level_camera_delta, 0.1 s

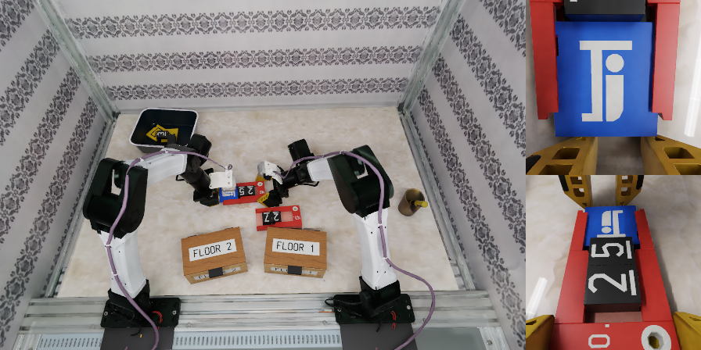R -35 876 531, -88 47 -7, -8 0 100, 70. L -177 880 511, 31 95 3, 10 -1 -99, 25. Camera 893, -2 83 56, 100 3 0

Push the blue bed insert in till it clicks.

R500500500500500500489 L519499511501501493499
